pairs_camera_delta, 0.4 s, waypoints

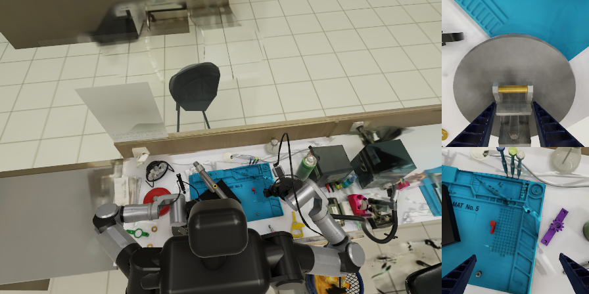R 262 187 1209, -19 -2 98, 93 -32 17, 103. L -174 401 1252, 3 49 87, 84 46 -29, 49. Camera 1323, -2 -51 -86

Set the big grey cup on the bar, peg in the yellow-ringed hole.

L: position x=+0 y=+0 z=+0 rotation rx=-0.4 ry=+0.2 rz=-0.1 grip=-42
